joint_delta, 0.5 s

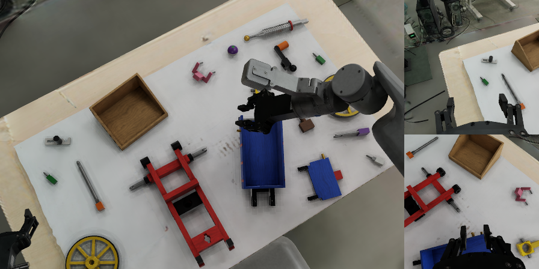R joints 0 33 -1 -112 -7 51 62, 426 -180 161, 44 53 -73, 77 -64 -1, 27. L joints 4 15 -21 -116 14 54 -51, 465 317 194, 78 -22 -58, -28 -96 -1, 70. Camera 189 64 1038, 27 -16 -95, -51 -86 0

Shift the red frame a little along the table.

R572515355551527453505500
